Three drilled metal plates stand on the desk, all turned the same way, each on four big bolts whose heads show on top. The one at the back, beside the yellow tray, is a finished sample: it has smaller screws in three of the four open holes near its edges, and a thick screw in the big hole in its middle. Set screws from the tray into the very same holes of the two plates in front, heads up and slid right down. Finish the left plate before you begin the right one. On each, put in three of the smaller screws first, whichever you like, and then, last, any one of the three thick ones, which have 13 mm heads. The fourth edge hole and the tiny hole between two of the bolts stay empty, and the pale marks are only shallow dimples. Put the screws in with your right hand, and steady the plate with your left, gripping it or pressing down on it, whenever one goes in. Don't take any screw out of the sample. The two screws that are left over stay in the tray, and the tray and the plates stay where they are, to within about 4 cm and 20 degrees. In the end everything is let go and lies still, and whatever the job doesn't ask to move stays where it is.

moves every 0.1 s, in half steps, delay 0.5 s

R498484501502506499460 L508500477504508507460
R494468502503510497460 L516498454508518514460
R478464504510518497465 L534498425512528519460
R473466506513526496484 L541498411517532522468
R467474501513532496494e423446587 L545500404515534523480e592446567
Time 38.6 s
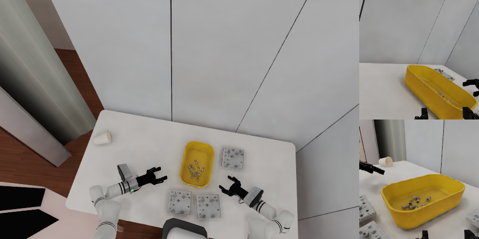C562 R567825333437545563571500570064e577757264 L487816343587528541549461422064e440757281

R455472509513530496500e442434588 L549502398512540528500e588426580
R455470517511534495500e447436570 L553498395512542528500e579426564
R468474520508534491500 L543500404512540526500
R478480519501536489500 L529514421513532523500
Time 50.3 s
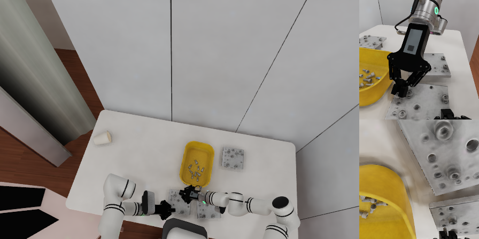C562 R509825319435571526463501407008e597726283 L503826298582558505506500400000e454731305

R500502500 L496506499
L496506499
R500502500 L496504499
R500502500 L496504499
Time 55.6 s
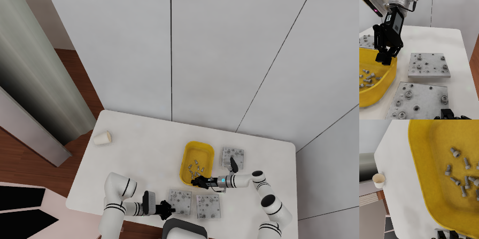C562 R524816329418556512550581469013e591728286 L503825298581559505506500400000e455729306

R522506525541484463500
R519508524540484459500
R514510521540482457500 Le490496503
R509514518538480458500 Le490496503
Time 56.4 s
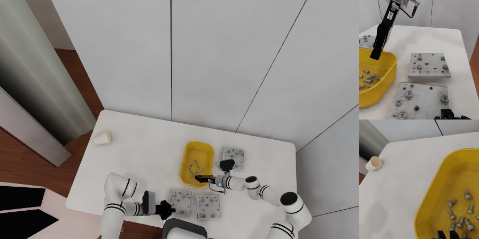C562 R531818337441574533581549534013e600714285 L503825298581559505506500400000e455729306

R490516501514482485500
R498510501506492492500
R500506500
hold
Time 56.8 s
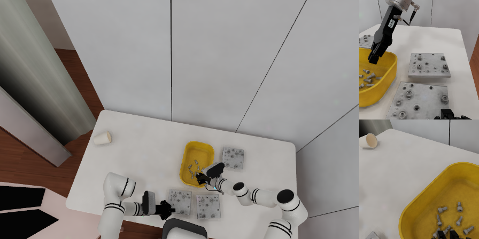C562 R533822341458579544582513555013e597713287 L503825298581559505506500400000e454729306

hold
hold
hold
hold
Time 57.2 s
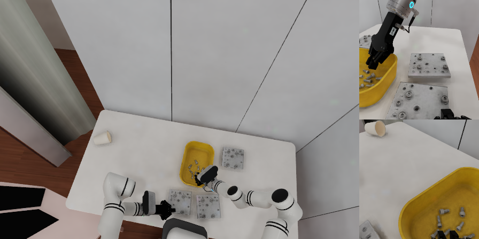C562 R531824341460579547577501564013e594716288 L503825298581559505506500400000e454729306

hold
R491518511
R481534522
R480526510
R478522504
R484524511
R484524511
R485520504
R490512501
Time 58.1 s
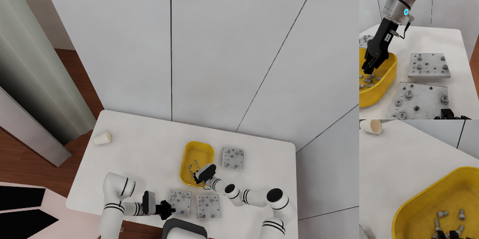C562 R530828345461579548577499563013e591720289 L503825298581559505506500400000e454729306

R492510500
R494512502
R494512502
R492512502
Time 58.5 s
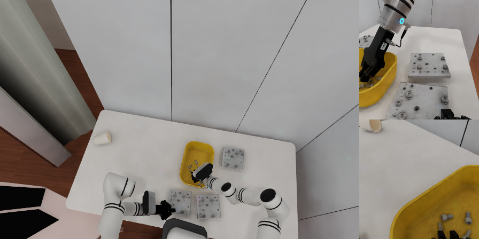C562 R527832347461579548577500564013e587723290 L503825298581559505506500400000e454729306

R492510502
R495510497
R497508497
R499504498500500500487
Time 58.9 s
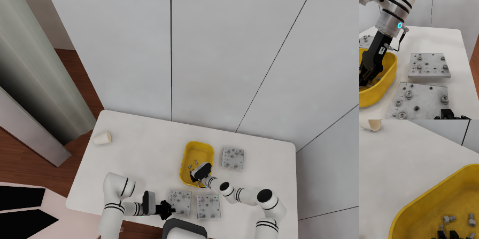C562 R526834348461579548577500564013e585726290 L503825298581559505506500400000e454729306

R498500499500498500487
R498500499500498500492
R499500498500500500492
R499500498500500500492
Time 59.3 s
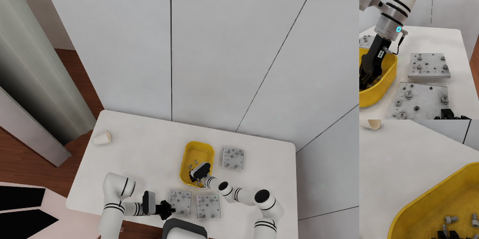C562 R525836349461579547577500564013e583727290 L503825298581559505506500400000e454729306

hold
hold
hold
hold
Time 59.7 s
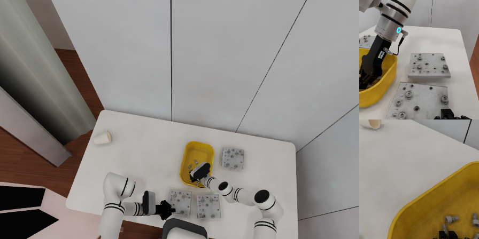C562 R525837349461579547577500564009e583727290 L503825298581559505506500400000e454729306

R502484499499502502492
R504468499497506505492
R514452498491516513492
R519444492487526520492
R525438486486532529492
R529440479482536537492
R531458476479536542492
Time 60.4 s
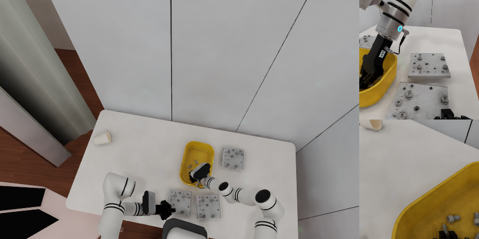C562 R525835347460579547577502563009e585726290 L503825298581559505506500400000e454729306

R522472475480534545492
R516486468478532546492
R511492466476530547492
R506494469474528547492
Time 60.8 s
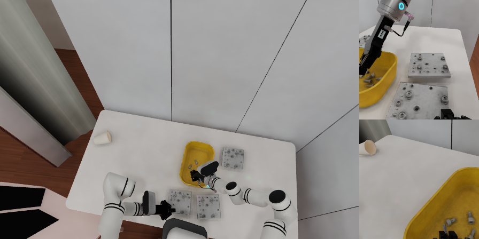C562 R526823345454575547585523547009e595721286 L503825298581559505506500400000e454729306

R504498470472526546492
R496498472469522544492
R493496475469520543492
R491498476466520539492
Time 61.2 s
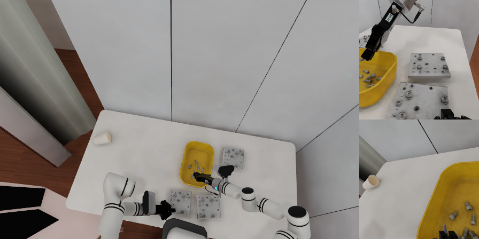C562 R528816340441564549580556522009e607725274 L503825298581559505506500400000e454729306

R491498476463518536492
R489498478461518530492
R490498480460518526492e496498507
R490498480457518523492
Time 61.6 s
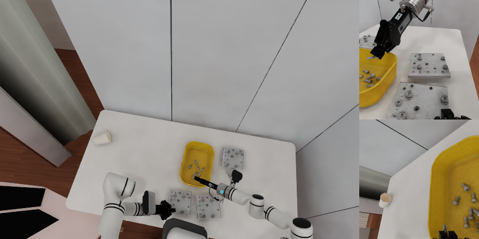C562 R528814334430553548558581494009e610731266 L503825298581559505506500400000e454729306

R492504479456518519492
R491500484454520515492
R489500482451520512492
R492502486450524506492
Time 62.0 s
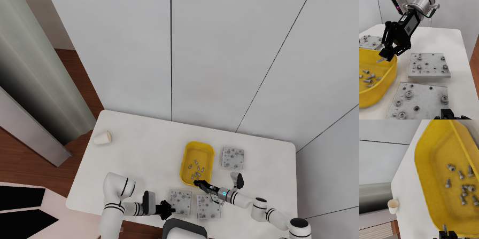C562 R527814329424548544533586462009e609732266 L503825298581559505506500400000e454729306

R492502488449526504492
R492506486451528504492
R492508488452528501492
R490510486453530503492
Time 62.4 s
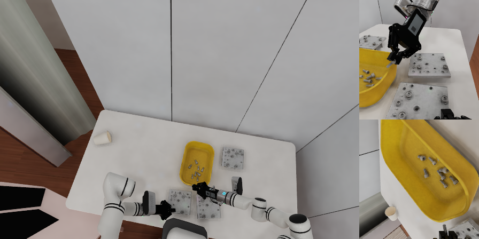C562 R524816323423552537514570430009e609728270 L503825298581559505506500400000e454729306

R488510495457532502492
R488518493464530504492 L500504500
R486520496472526504492 L500508500
R489522499478520504492 L498510499
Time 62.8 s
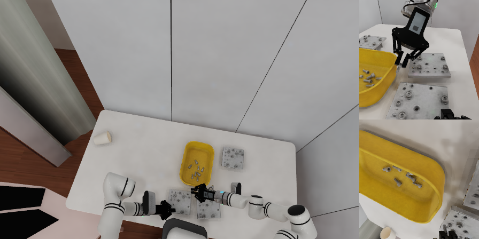C562 R523817319428562530494538408009e607721276 L503825298581559505506500400000e454729306

R490520501485514506492 L495510497
R492510502493508504492 L494506495
R496502499 L494506495
L495506497
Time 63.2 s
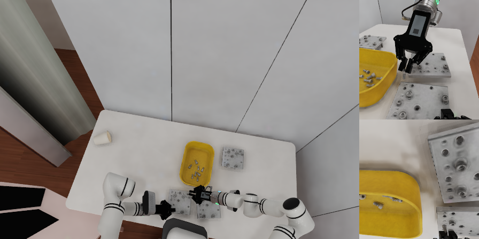C562 R521820317432568527472509405009e603719281 L503826298581559505506501400000e453729306

L495506497
L495506497
L495506497
L497506497
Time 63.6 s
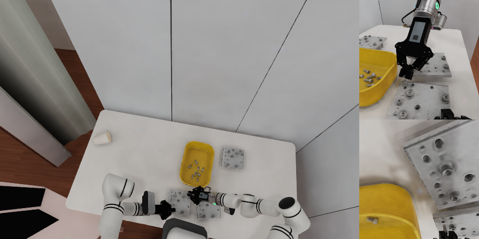C562 R519823317432569526463500407009e601721282 L503826298581558505506501400000e453730306

L497506497
L495506497
L495506497
L497506497
L497506497
L495506497
R500502500 L495506497
L497506497
L497506497
L495506497
L495506497
L497506497
L497506497
L495506497
L495506497
L497506497
L497506497
L495506497
L495506497
L497506497
L497506497
R500502500 L495506497
R502504499 L495506497
R501504498 L497506497
R499504498 L497506497
L495506497
R501502502 L495506497
R501502502 L497506497
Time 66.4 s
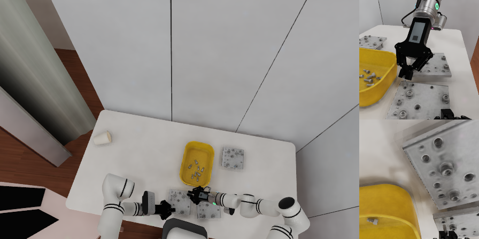C562 R519824317432569527463499407009e601721282 L503826298581558505506501400000e453730306

L497506497
R498502501 L495506497
L495506497
R500502500 L497506497
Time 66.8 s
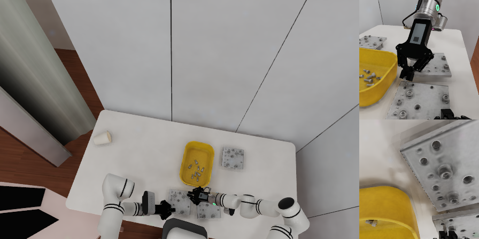C562 R519824317432569526463499407009e601722281 L503826298581558505506501400000e453730306

L497506497
R500504500 L495506497
R500504500 L495506497
R500506500 L497506497
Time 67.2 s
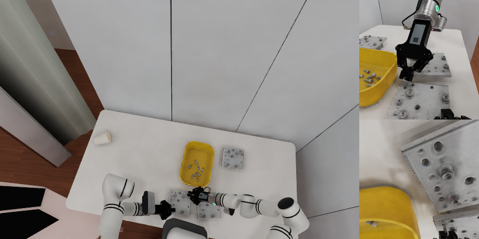C562 R519825317432569526463499407009e601722282 L503826298581558505506501400000e453730306

R502508499 L497506497
R501506498 L495506497
L495506497
L495506497
L495506497
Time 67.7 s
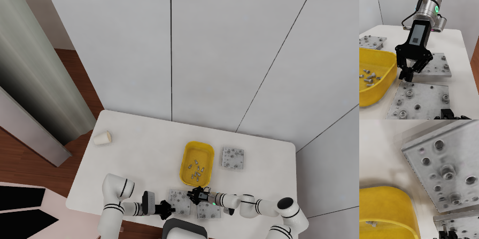C562 R519825317432568527463499407009e600722282 L503826298581558505506501400000e453730306

L495506497
L495506497
L495506497
L495506497
L495506497
L495506497
L495506497
L495506497
L495506497
R500506500 L495506497
R500512500 L495506497
R500508500500500500514 L495506497
R500502500500500500505 L495506497
L495506497
L495506497
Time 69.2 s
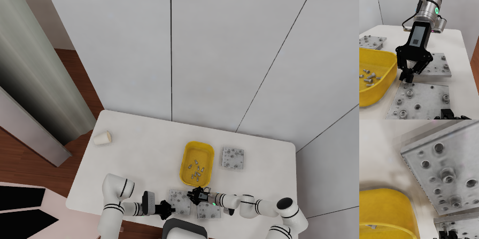C562 R519826317432569526463499407009e600723282 L503826298581558505506501400000e453730306

L497506497
L497506497
L495506497
L495506497
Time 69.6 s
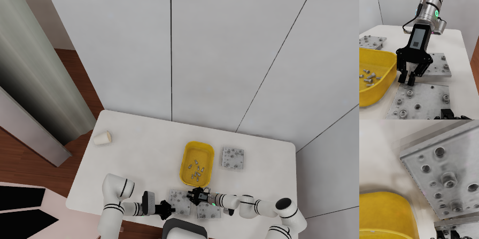C562 R519828317433569526463499407015e600724282 L503826298581558505506501400000e453730306

L497506497
R504486501507492494500 L497506497
R510474499514484485500 L495506497
R518466511525476480500 L495506497
R525472515532472474500 L497506497
R524476526540470472500 L500502500
R522482525542470471500 L502498501
R528492523541474469500 L502494499
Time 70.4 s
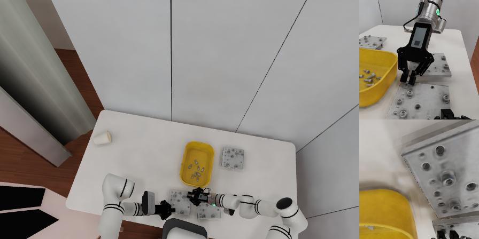C562 R519826316433570526467503406014e601723281 L503826298581558505506501400000e453730306

R524492524539476470500 L502490499
R524496524538476466500 L502490501
R517494528537476464500 L506492505
R512494528533478463500 L506492507
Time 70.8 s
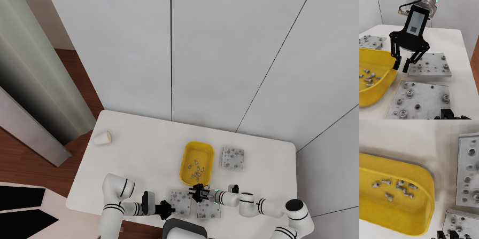C562 R522819321440574531492533406014e605719279 L503826298581558505506501400000e453730306

R513492530531478462500 L506492507
R510492533527478457500 L506492507
R510494533522478454500 L508492506
R503494532518474453500e431464572 L506494505
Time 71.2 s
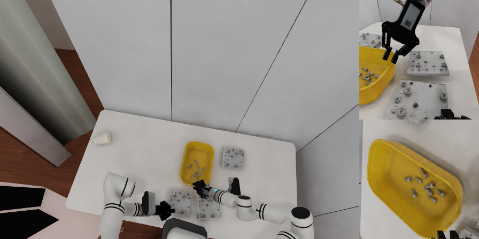C562 R527817327451576543520558421014e608723274 L502826297580560504506500400000e454729306

R503496532515474452500e417458572 L502498501
R501494537513472450500
R499500532510472449500
R500508527508470450500
